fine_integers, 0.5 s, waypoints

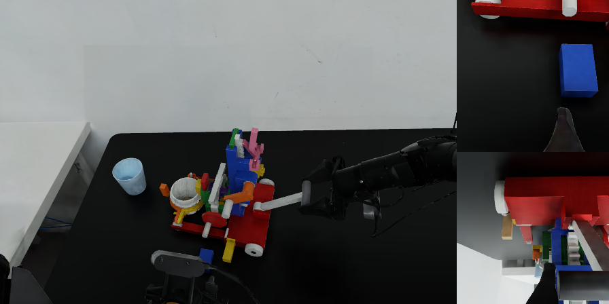R 355 -120 133, 19 74 -65, -97 25 0, 67. L 214 109 57, 67 -15 -73, -20 -98 2, 47. Camera 20 25 635, 68 3 -73, -1 -100 -4
35541,-11989,13262,-14476,18808,6711,6749,21368,10908,5745,28236,-2739,11120,4702

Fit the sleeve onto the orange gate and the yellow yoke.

35545,-11992,13260,-14475,18809,6709,2676,22070,11126,5920,28237,-2716,11654,4754
